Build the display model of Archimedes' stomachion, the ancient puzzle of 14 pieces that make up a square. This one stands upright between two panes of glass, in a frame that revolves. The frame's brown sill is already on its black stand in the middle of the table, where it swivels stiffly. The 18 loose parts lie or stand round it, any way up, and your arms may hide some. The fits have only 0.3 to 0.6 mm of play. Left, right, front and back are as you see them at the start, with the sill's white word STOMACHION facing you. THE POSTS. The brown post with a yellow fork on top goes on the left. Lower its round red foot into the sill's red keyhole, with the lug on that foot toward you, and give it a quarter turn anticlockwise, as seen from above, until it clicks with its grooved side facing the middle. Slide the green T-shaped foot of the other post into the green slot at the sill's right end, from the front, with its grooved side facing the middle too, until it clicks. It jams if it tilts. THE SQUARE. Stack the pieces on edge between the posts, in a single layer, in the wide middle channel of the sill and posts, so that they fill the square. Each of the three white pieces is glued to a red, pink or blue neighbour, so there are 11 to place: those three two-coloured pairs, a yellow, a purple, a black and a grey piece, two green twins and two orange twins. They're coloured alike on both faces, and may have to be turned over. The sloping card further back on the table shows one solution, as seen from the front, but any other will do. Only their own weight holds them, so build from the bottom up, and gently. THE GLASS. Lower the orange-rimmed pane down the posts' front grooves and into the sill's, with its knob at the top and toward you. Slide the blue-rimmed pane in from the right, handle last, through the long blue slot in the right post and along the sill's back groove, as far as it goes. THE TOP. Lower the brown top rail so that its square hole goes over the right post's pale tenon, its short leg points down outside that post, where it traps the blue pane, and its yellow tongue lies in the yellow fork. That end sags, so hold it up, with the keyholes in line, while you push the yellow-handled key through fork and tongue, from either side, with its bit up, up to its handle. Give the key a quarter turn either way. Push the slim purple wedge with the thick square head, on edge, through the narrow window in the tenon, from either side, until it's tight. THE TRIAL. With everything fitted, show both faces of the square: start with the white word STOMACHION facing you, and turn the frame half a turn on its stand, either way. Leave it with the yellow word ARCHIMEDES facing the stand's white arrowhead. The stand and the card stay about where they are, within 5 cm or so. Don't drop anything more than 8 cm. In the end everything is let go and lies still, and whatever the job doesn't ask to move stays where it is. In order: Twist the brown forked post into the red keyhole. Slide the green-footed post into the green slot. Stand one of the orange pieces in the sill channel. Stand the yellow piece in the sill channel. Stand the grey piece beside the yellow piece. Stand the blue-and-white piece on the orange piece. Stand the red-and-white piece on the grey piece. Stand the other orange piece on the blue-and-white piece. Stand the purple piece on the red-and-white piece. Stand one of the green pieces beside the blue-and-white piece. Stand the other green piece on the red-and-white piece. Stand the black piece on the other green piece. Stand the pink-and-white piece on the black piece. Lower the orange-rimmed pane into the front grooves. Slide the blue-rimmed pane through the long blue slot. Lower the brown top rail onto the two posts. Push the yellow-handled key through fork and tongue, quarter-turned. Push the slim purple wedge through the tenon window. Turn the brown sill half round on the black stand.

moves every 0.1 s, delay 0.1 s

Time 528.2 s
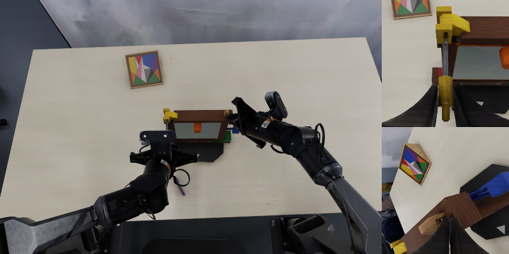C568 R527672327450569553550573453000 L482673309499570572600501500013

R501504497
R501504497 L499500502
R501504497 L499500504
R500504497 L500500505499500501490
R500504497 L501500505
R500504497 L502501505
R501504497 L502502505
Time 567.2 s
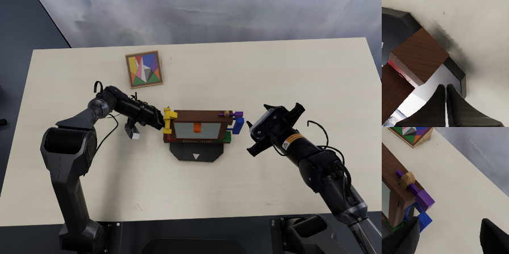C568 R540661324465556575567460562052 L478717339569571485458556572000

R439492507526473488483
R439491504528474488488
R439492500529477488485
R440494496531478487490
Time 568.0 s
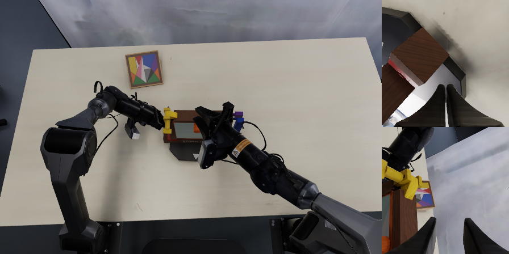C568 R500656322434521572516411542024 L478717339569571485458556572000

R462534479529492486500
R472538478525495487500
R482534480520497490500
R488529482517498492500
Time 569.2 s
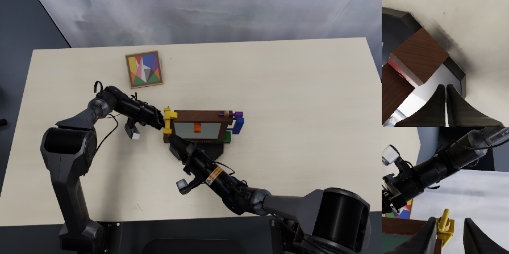C568 R485671310427505568493400500024 L478717339569571485458556572000

hold
hold
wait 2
R497500502
R494501505
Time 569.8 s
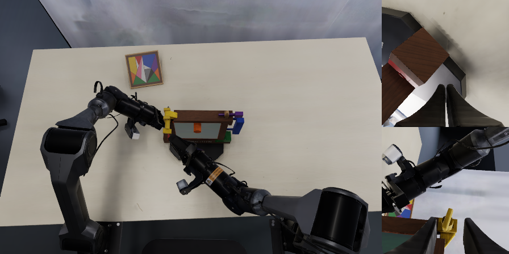C568 R485672310427505569493400500024 L478717339569571485458556572000

R491501507500499502500
R489499509500499503500
R491497507500499503500
R491495506
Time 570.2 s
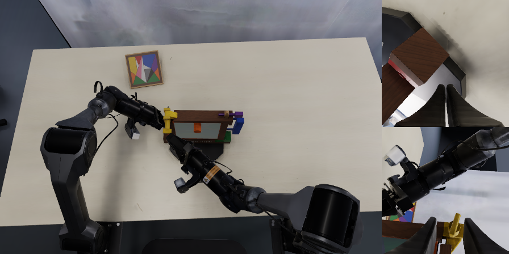C568 R483674312427506569493400501024 L478717339569571485458556572000

R492495506
R492495507
R492496507
R491497507
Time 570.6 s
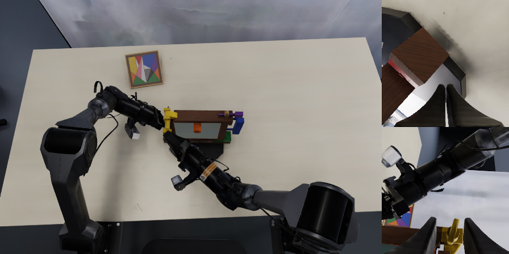C568 R481674314427505569494400500024 L478717339569571485458556572000

R492498506
R494498504
R496498503
R497498502500499501476
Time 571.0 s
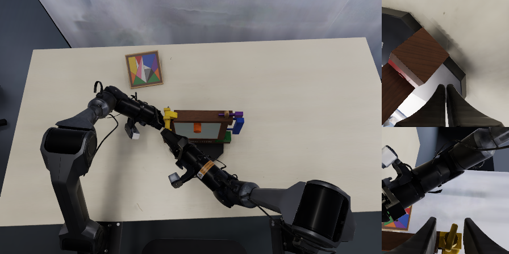C568 R480673315427504569494400500024 L478717339569571485458556572000

R497498501500499501476
R497498501500499501489
R498500501
R498500501
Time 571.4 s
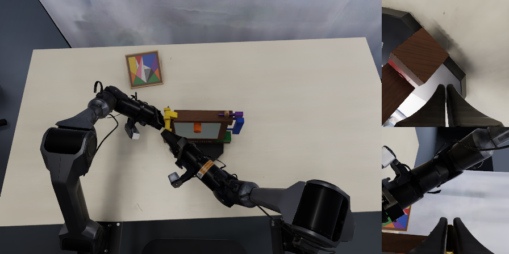C568 R480673315427503569495400500005 L478717339569571485458556572000

R498500500
hold
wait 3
R499500500500499499520
R499500500500499499520
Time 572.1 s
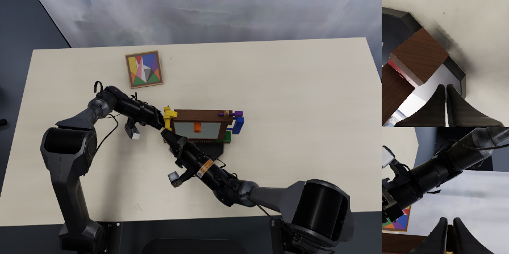C568 R479673316427503568495400500007 L478717339569571485458556572000

R499500500499500500514
R502500501
R503499501
R503499501
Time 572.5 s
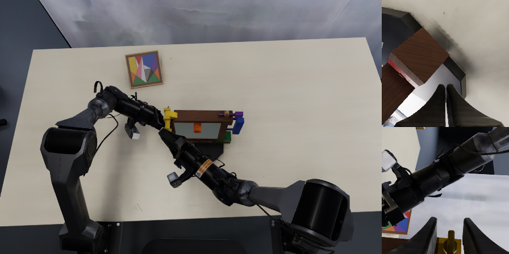C568 R478673315426504567494400500023 L478717339569571485458556572000

R502499500
R508499494
R514499488
R521498483
R523494480
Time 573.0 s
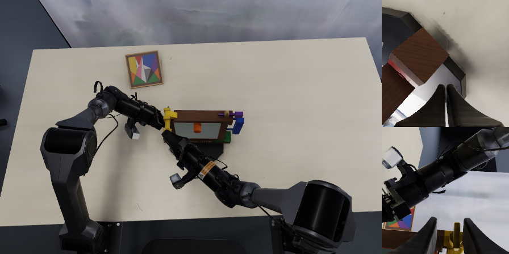C568 R481675314427506568493400502023 L478717339569571485458556572000

R525480493494503506500
R526467507486505511500
R532458520477507515500
R538457526471508516500
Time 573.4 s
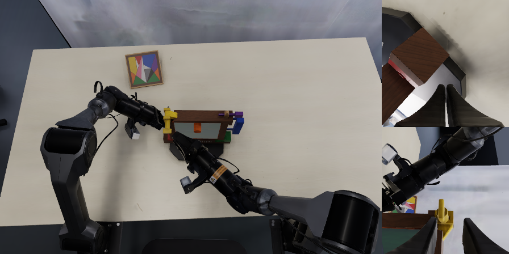C568 R489668312429507570500401510023 L478717339569571485458556572000

R546468525467510516512
R550480521465511516511
R555494516465514515516
R557502512465517514511
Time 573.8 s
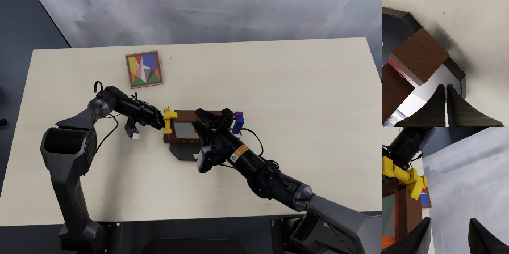C568 R504658322436522574522413544036 L478717339569571485458556572000

R560507506467520513516
R561509502468522513511
R562511497470525513516
R561512494471527514511
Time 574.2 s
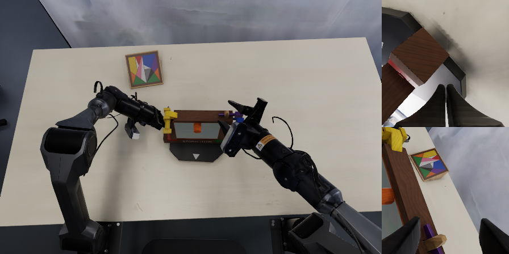C568 R524661326450542575546440565056 L478717339569571485458556572000

R562512489473529512510
R562512485475530511506
R560511480477532511500
R559511477478533511500
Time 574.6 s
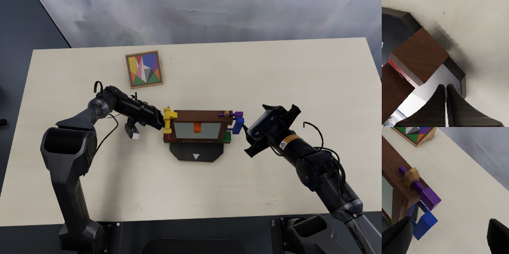C568 R544665323468561573574469559069 L478717339569571485458556572000

R557510472480534510500
R555509469481535510500
R548507468484532508500
R542505469486530507500
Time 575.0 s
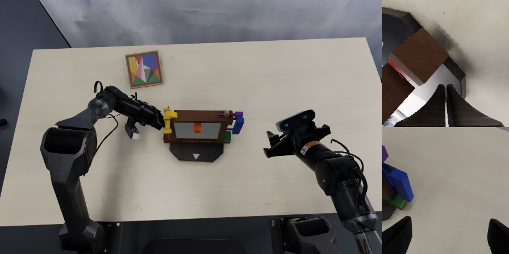C568 R562669315487575565595490530069 L478717339569571485458556572000

R533503473490524505500
R527502477492520504500
R517500485496512502500
R509498492498506500500
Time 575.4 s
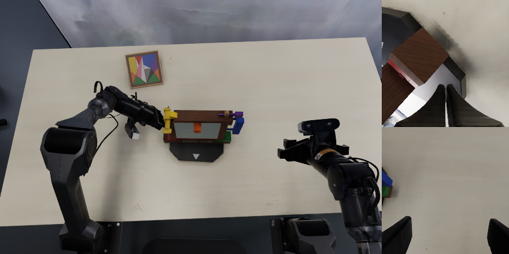C568 R572671308498582557600500504069 L478717339569571485458556572000

R505497496
R504497498
R503497498
R503497499
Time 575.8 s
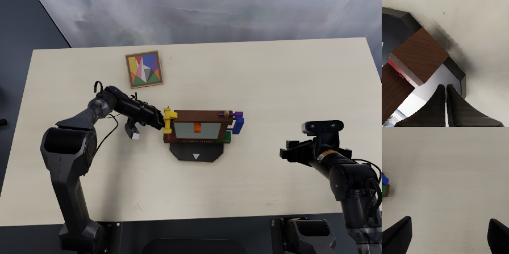C568 R573671307499583556600501500069 L478717339569571485458556572000

R503498499
R502499499
hold
hold
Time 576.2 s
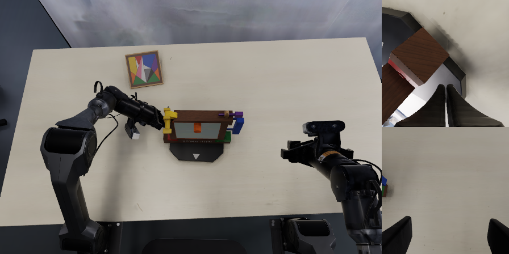C568 R574671306500582557600500500069 L478717339569571485458556572000

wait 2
L498501493498500501500
L497500485496500501500
L495501473494498501500
L494500465493497501500
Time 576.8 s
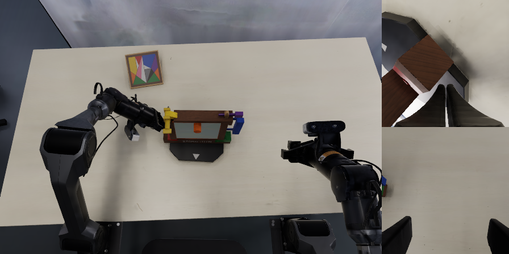C568 R574671306500582557600500500069 L478718336569571484457557570000

L497500460492491500500
L501500455490487499500
L505500457493485500500
L509500459496484502500
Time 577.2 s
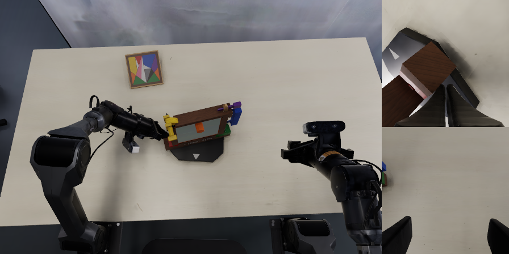C568 R574671306500582557600499500069 L477717327570571491446560560000

L512501462503494507500
L514501464509503511500
L515501468512511512500
L515502471512514512500
